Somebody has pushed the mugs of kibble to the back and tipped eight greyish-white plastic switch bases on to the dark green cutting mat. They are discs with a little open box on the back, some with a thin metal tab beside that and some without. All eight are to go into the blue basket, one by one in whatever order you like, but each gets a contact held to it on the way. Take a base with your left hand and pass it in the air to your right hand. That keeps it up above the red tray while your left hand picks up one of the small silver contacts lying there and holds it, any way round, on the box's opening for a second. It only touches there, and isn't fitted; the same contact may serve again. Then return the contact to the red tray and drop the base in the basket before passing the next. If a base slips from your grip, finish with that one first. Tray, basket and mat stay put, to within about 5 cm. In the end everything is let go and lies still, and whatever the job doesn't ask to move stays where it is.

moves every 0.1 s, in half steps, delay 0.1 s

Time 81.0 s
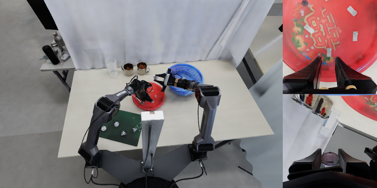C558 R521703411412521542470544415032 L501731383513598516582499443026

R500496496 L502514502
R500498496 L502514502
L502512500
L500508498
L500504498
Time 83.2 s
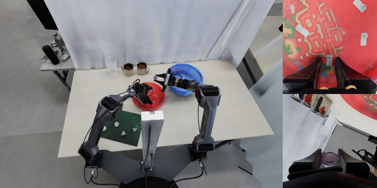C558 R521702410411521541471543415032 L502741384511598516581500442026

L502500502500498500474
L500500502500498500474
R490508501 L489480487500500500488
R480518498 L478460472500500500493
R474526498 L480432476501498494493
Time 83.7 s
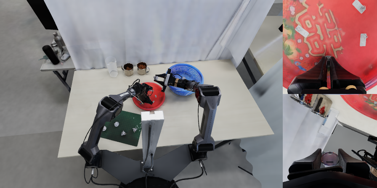C558 R520703410411521541471543415032 L501740383511598516581500442007

R470528499 L489410491501496484493
R476524500 L494418497501496484493
R486514503 L499424512500494480493
R494508503 L508428525498494478493
R497504506 L517422536498494472493
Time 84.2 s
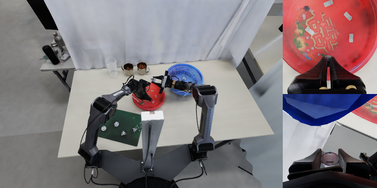C558 R517707409411520540471543415032 L501726384523596518583491445007

R497504506 L514436527500496478493
R498504504 L514438527500496478493
R498504504 L517434532498496476493
R498504504 L523422540498496472493
R498502502 L516446525498498480493
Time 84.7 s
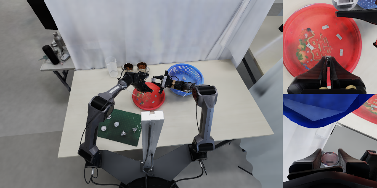C558 R516707410411520541471543415032 L506713393539590521582476448007

L512452523498498480493
L512456521498498482493
L514452523498498480493
L514452521500498482493
L511460517499498486493
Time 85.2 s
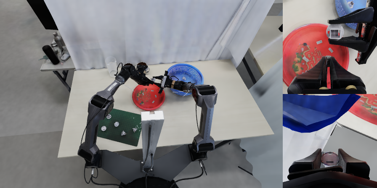C558 R516707410411521541471543415032 L509704400551583522580465451007

L505472508499500490493
L506476504499500492493
L504478502499500494493
L504478504499500494493
L504478504499500494493
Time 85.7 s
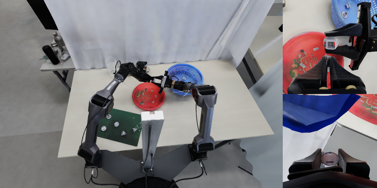C558 R516707410411521541471543415032 L511700403555580523578461451007

L504478504497498492493
L504478504497498492493
L502482500497500494493
L500488498
L498490496
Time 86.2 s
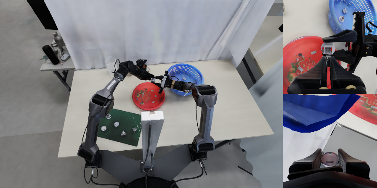C558 R516707410411521541471543415032 L511698404558578523577457452007

L499492494
L499492494
L499492494
L498492496
L498492498
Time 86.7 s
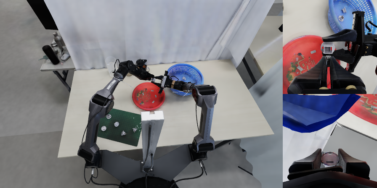C558 R516707410411521541471543415032 L511698404558578522576457452007

L500492498
L500494498
L500494500
L500496500
hold
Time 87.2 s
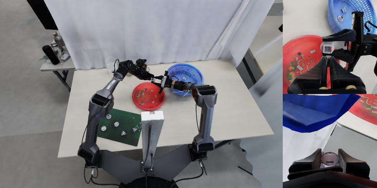C558 R516707410411521541471543415032 L511697404558578522576456452007

hold
L511506507502498500493
L521512514
L524518520504498498493
L521524516
L519528512
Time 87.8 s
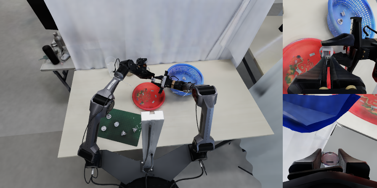C558 R516707410411521541471543415032 L513697406559577524576456453007

L519524512
L519522512
L519522510
L517524509
L515524509
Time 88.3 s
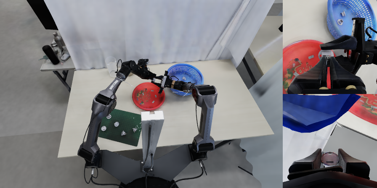C558 R516707410411521541471543415032 L516700407560577524576455453007

L513522507
L509520507
L507516507
L505514506
L506512504
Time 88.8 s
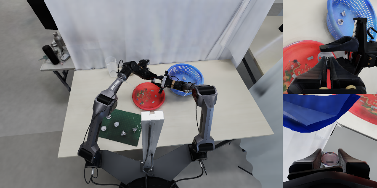C558 R516707410411521541471543415032 L517701408560577524576455453007

L506514504
L506514504
L504512502
L502508502
hold
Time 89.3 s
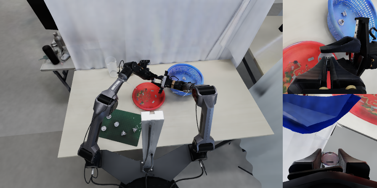C558 R516707410411521541471543415032 L517702408559577525576456453007

hold
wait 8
R512492503498504496490 L492490495
R525484508499510492490 L483480491
R551472516499522484490 L475492482499500508493
R569464520500530480490 L470508473499502514493
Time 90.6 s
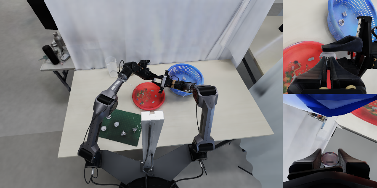C558 R518705411414524545469545416032 L516702407558578524577457453007

R563476517498526482490 L474510478501502514493
R563488519496526482490 L476528472500504518493
R567496520494528481490 L477540466502506524493
R567498518494528481490 L477544464502508526493
R571500518494530479490 L477550462504508528493
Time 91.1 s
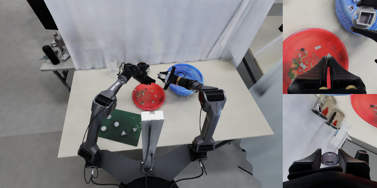C558 R530698414427533560460550423032 L511711400546586521581468451007

R573502520492532479490 L475552462503508530493
R569506518492530481490 L475546464502506528493
R573510518492530481490 L475548464502506528493
R575514518492530481490 L473552464502504528493
R573514518490530481490 L475552466502504526493
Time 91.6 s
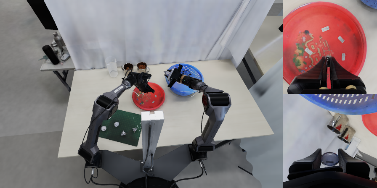C558 R542697418444543571453554430032 L506724392528594518583485446007

R577520519490532481490 L477558466502504526493
R581522519488534481490 L477560468502504524493
R575520518489532483490 L480556474500504522493
R581526521489534483490 L485544483501502514493
R586528525490536481490 L489532491501500508493
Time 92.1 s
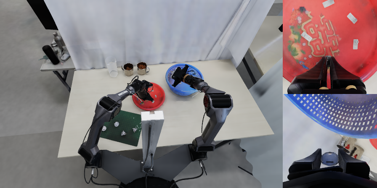C558 R555701421464553576446555436032 L503736385513598517582499443007

R572522522491530485490 L492518497
R576532525489532485490 L494512499
R580544523485534483490 L496510500
R573544520487530485490 L496506500
R573550518485530485490 L496504498
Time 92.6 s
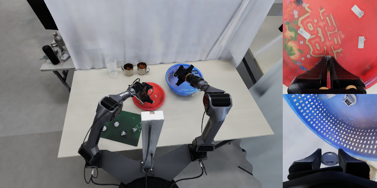C558 R568706425485561578441558444032 L502740385512598518582500443007

R573558520485530483490 L496502498
R571558518485530485490 L496502498
R565564516483526485490 L496502498
R555564513485522487490 L494500497
R547562510487520489490 L496500500
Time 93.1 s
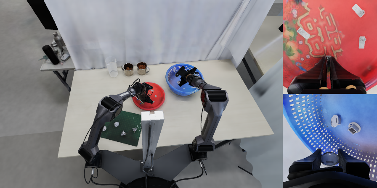C558 R579717428503568573437558448032 L502740385512598517582500443007

R542554508487516489490
R536542507491514491490 L498496502
R528534506493510491490 L498496502500500500518
R524530504495508494490 L500498502500500500518
R520528504494506496490 L500498502500500500513
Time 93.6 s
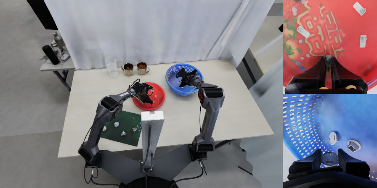C558 R583725429510572568436557449032 L502740385512598517582500443023

R518526504494506496490
R518524504494506496490
R518524502495506494490
R518522502495504494490
R516516501496504496490
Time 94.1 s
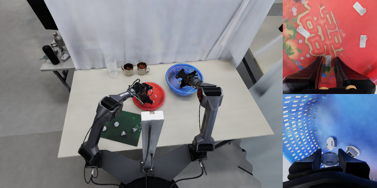C558 R584729429512574566436557448032 L502740385512598517582500443024

R514510501
R512508501498504496518
R512506501498504496518
R512506501498504498515
R510506501
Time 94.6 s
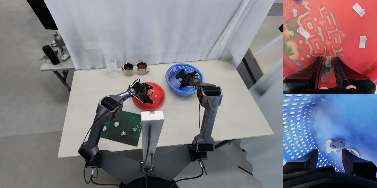C558 R584730429513574566436557448048 L502740385512598517582500443024

R508504501
R506502499
R506502499
hold
hold
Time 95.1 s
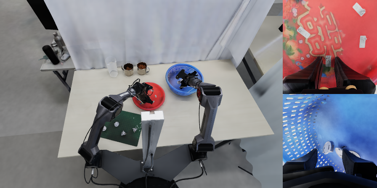C558 R585730429514575565436557448048 L502740385512598517582500443024

hold
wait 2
R498468500506500499500 L498478498
R498436498512500499500 L498458498
R482416494516496503500 L479448488500508502500
R467408491517492508500 L463446483500514504500
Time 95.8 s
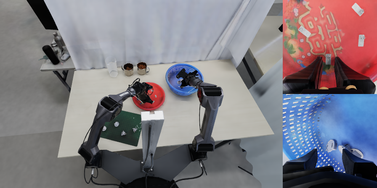C558 R586724429514572568436559451048 L501736384511598516582500442024

R459420490515490509500 L456458476500518504500
R443434485513484511500 L439474467496522506510
R425444484513480513500 L427484458493526507510
R415446483513476515500 L422486453493530507505
R433460486509482513500 L443490465496522506500
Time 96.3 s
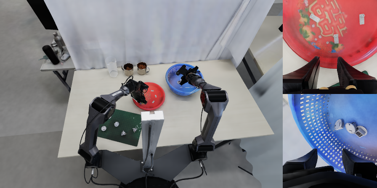C558 R577711427505566575437560452048 L489729379510599514571503430033

R429468486509480515500 L443494463496522506500
R421474481507478517500 L437494461494524505500
R408474478508476519500 L426494454494528505500
R425478484507480515500 L445496465496520504500
R423480483507480515500 L443498463496522504500
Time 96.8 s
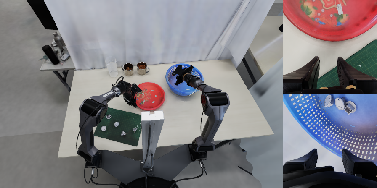C558 R564706425490562578437556446048 L476727373507599510558504419033

R417482481507478515500 L437502459494524505500
R406482476509474517500 L428502452494530505500
R423482481507480515500 L445502463496522504500
R425482482509480515500 L443504463496522504500
R421480479509480517500 L437508461496524506500
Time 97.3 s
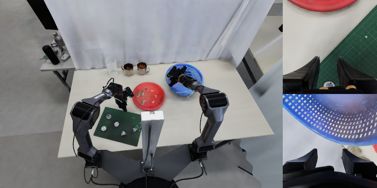C558 R551705422476559577440553441048 L464726366505600506544503410033

R410478476511476517500 L428510454493530507500
R427478482509480515500 L445508465496522506500
R443480485507484513500 L445510467497522506500
R457484488505488510500 L443512467497522506500
R463488487503490508500 L443514467497524506500
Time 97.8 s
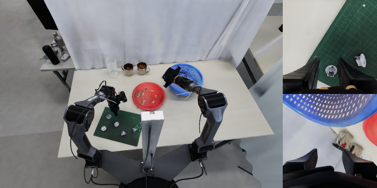C558 R540703420463553576442552436048 L452727359503600502529501404033

R465490487503492508500 L448512472498520504500
R469490489503492508500 L460510479500516504500
R475490492503494506500 L475508486500510502500
R481492492502494504500 L481508486500510502500
R485494493 L481508486500508502500
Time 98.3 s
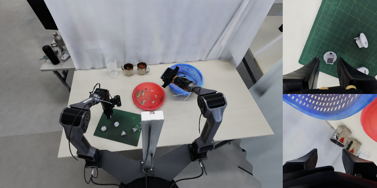C558 R537702419460551576443551436048 L444729355501600500519500402033

R487494493 L479508486500508502500
R487494493 L481508486500508502500
R487494493 L481508486500508502500
R488494495 L481508486500508502500
R492494495 L483508489500506502500
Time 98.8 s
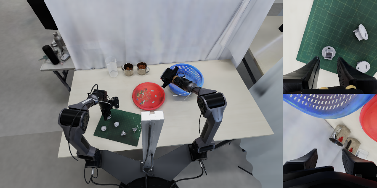C558 R535702418459551575443550435048 L441729354500600500514500401033

R496496498 L489506491
R498496498 L495506494
L497506494
L497504494
L497504494
L499504494
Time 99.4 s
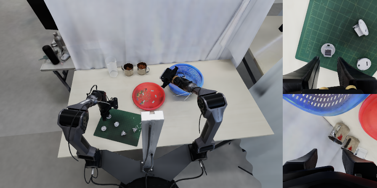C558 R535701418458551575443550435048 L439730353499600500513500401033

L498504496
hold
hold
hold
hold
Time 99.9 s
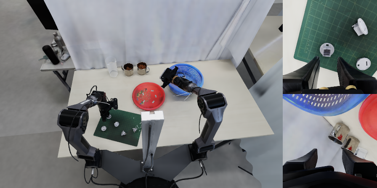C558 R535701418458551575443550435048 L439730353499600500512500401033

L500518502500506500500
L501538506500512500500
L501548506500514500500
L502552504498510500500
L502540500
L500530500
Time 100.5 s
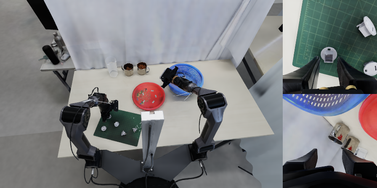C558 R535701418458551575443550435048 L439737354500600501506501400033

L500518498
L500514498
L500510496
L500510496
L500508496
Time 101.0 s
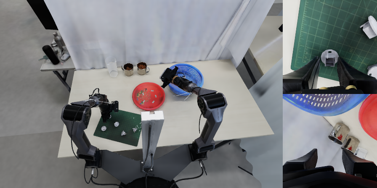C558 R535701418458551575443550435048 L439739354500600501505501400033

L500508496
L500506498
L500504498
L500502500500500500467
L500502500500500500467
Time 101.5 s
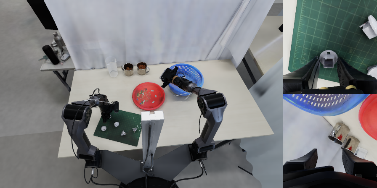C558 R535701418458551575443550435048 L439740354499600500505500400019

L500472500500500500481
L500442498500500500485
L511420509500496496485
L522408520501490490485
L528418524499488488490
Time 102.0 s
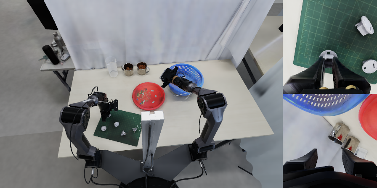C558 R535701418458551575443550435048 L440731355500600500506500400016

L544428530498480482490
L555436537498476480490
L557444539498474478490
R487502489504498504500 L563454541496472476490
R474502480505494506500 L571460544494470473490
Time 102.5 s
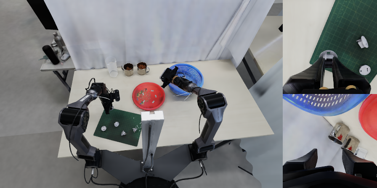C558 R535701418458551575443549435048 L448720363512599501520499402016

R472500478507494507500 L563466537494474477490
R459498468511490511500 L561468535494476477490
R445498459515488517500 L559468535496478478490
R434498450516486519500 L563464539496476476490
R430496448518486520500 L567462540496474476490
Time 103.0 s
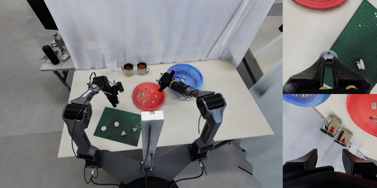C558 R525703409448542574444548433048 L458715371525597502536492407016

R430496448518486520500 L567462540494474475490
R432498448518486520500 L567462540494476475490
R457502466513490513500 L550470526496484482490
R457506466511492513500 L550470526498484482490
R449508462513490515500 L554466529498480480490
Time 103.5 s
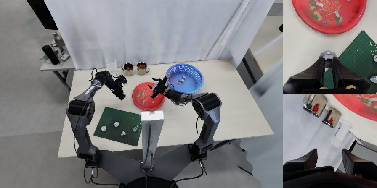C558 R512702399436528572445548432048 L467711379536593505549486414016

R438510455514488519500 L563462537496478476490
R455508468511492513500 L550468526498484482490
R458506476509494511500 L548468526498484482490
R459504482509494509500 L546470524497486484490
R457506484509494509500 L548468526498484482490
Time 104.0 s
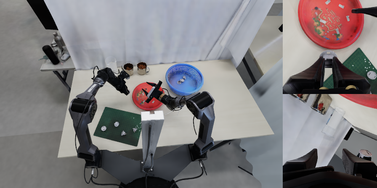C558 R501702392429516568445547431048 L475708385545589508557479421016

R459506486509494509500 L544470522497486484490
R466502493507496509500 L539472517499488486490
R474500498507498507500 L533474515499492488490
R480498504506500504500 L529476513501494490490
R483500509506500503500 L529476514501494490490
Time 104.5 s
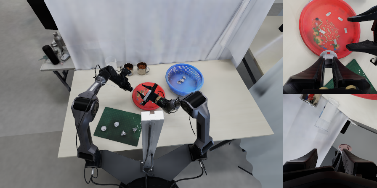C558 R494703388425510565446546430048 L480705389550586510562473426016

R485500509506502503500 L529476513501494490490
R485502509506502503500 L529476514501492490490
R483502509 L529476514501492490490
R487500509 L525476512503494490490
R493500509 L521478510503496492490
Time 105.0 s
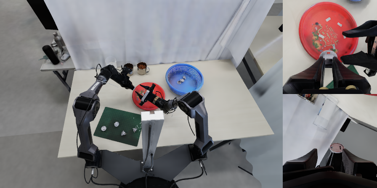C558 R491703389424508565445546430048 L483704390552585511564471429016

R497502510 L517480508503498494490
R499504508 L516482505503498494490
R499504508 L514482503503498494490
R501504508 L514482503503500494490
R499502506 L512484503
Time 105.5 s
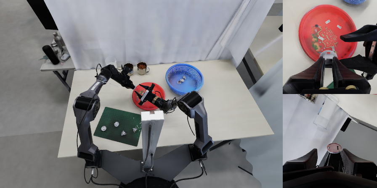C558 R490704389425508565445547431048 L484704391553584512564470429016

L508488503
L504492500
L502496500
hold
hold
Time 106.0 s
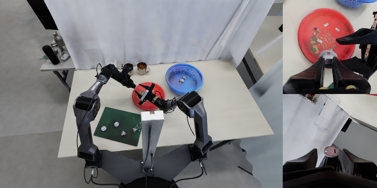C558 R491704390425508566445547432048 L485702392554583513563469429016

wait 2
R492500505
R483500511
R479502514500498502500
R485506513
R487510511
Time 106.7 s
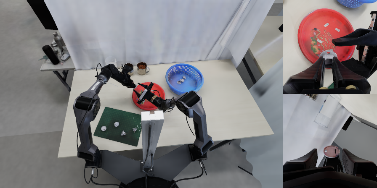C558 R488703392425505566444548432048 L485702392554583513563469429016

R487510509
R485510509
R487508507
R492508505
R494508503
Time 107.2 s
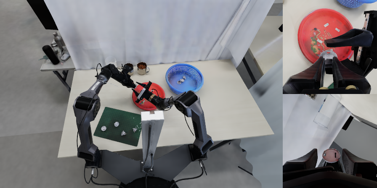C558 R485703394424505565444548432048 L485702392554583513563469429016

R496510502
R498510502
R500508502
R500508502
R500508502
R500508500
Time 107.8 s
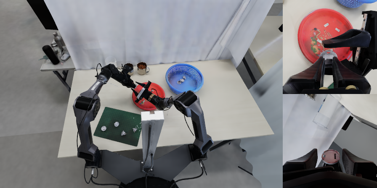C558 R484703394424505565445548432048 L485702392554583513563469429016

R500508500496502498460
R500504500498502500460
R500502500498500500465
R502502500500500500468
R502502500500500500468
